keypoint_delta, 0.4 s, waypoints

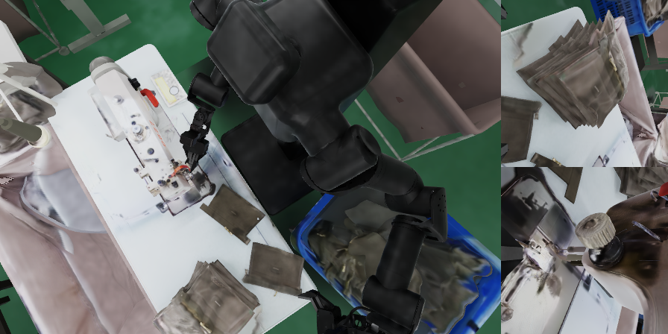R -227 1031 180, -29 50 -81, -94 0 33, 0. L 130 846 -277, -80 60 -1, -1 0 100, 107. Camera 1050, 0 98 18, 100 0 0

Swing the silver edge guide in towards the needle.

R497498486538499487463499514
